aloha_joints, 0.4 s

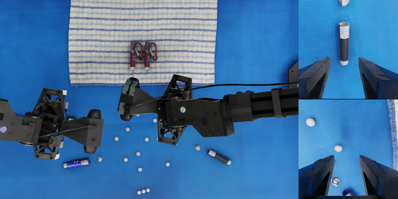R joints 7 19 16 0 58 21, -46 -82 31, 1 -5 -100, 97 -25 2, 29. L joints -15 -1 42 -1 50 -6, -71 196 43, 1 1 -100, -99 14 0, 33. Camera -20 -14 860, 0 -1 -100, -2 -100 1
[-0.258, -0.016, 0.725, -0.012, 0.872, -0.110, 0.56, 0.130, 0.328, 0.280, 0.001, 1.012, 0.369, 0.49]

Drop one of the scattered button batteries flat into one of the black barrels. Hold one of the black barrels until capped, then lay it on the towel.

[-0.258, -0.017, 0.725, -0.012, 0.872, -0.110, 0.54, 0.133, 0.308, 0.268, 0.006, 1.015, 0.370, 0.48]
